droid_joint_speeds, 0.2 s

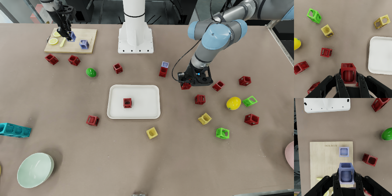R joints -14 -128 137 -56 80 14, 77 -429 108, 0 -1 -100, 100 -6 0, 46. L joints -42 -114 -105 -89 -118 -60, 466 272 125, 0 0 -100, 3 -100 0, 45. Camera 804 10 700, -41 7 -91, 5 100 5

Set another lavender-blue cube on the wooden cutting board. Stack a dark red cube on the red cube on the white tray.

[0.00, 0.07, -0.15, 0.08, 0.00, 0.00, 0.94, 0.00, 0.00, 0.00, 0.00, 0.00, 0.00, 0.94]
